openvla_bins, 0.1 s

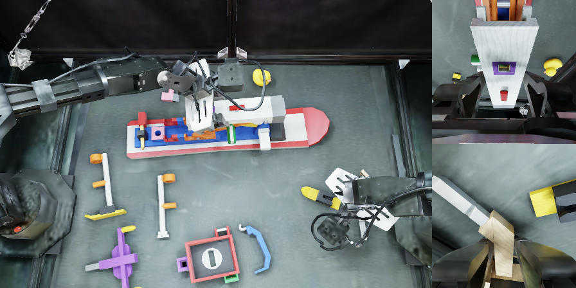R 335 127 823, 34 21 92, -69 -62 39, 19. L 16 -71 799, 56 25 79, -8 -93 35, 51. Camera 849, -4 -35 -94

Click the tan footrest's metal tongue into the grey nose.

127 125 120 128 128 128 0 128 128 128 128 128 128 42
